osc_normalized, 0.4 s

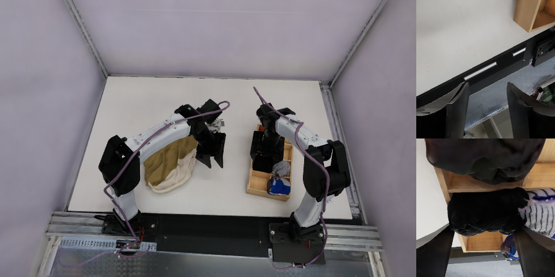R 261 -190 74, -1 0 -100, -17 -99 0, 67. L 213 -2 147, -8 -44 -90, -14 -88 45, 40. Camera -168 7 973, 50 3 -87, 5 -100 0

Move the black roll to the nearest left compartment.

[0.002, 0.000, -0.002, 0.006, 0.003, -0.004, 0.37, -0.006, -0.001, -0.012, 0.012, 0.011, 0.003, 0.08]
